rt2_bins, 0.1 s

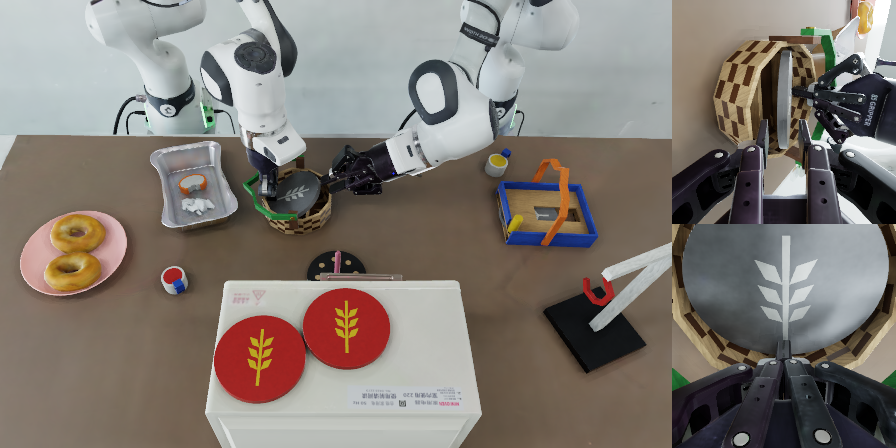R 347 -137 24, 2 1 -100, 100 -8 2, 0. L 361 -13 81, -7 -81 -58, -4 -58 81, 28. Camera 1059 -40 887, -59 4 -80, 2 100 3

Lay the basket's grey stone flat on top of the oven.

0 128 128 128 128 128 128 255 127 126 126 128 128 128 176
